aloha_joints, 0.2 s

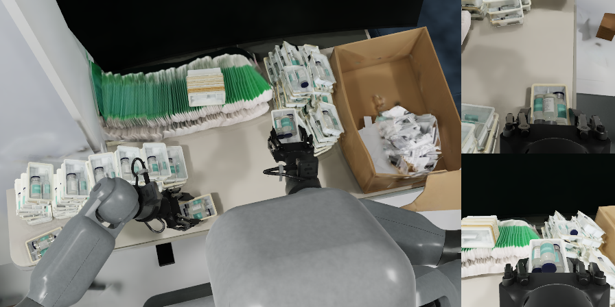R joints -48 35 -23 123 68 -6 65, 499 -220 172, 86 -10 -51, -12 -99 -1, 60. L joints 38 -50 19 -97 0 30 54, 382 33 47, 6 -60 -80, -100 -9 0, 60. Camera -18 38 1350, 38 -9 -92, -23 -97 0
[0.661, -0.869, 0.328, -1.693, 0.007, 0.529, 0.937, 0.67, -0.846, 0.615, -0.404, 2.140, 1.190, -0.102, 1.131, 0.67]

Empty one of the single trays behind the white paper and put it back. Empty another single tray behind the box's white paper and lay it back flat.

[0.600, -0.913, 0.376, -1.649, 0.036, 0.507, 0.985, 0.64, -0.841, 0.537, -0.361, 2.166, 1.240, -0.102, 1.100, 0.65]
